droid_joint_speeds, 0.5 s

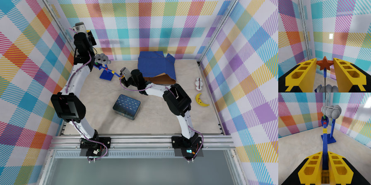R joints 44 125 85 22 -12 -6, 434 142 150, 54 79 -29, 83 -56 3, 11. L joints -3 103 100 8 -25 0, 556 336 431, 93 35 7, 35 -94 3, 39. Camera -109 0 850, 51 1 -86, 0 -100 -2

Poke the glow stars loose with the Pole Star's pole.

[0.00, 0.02, 0.03, -0.01, 0.00, 0.00, 1.00, 0.03, 0.01, 0.01, -0.02, 0.03, 0.00, 1.00]
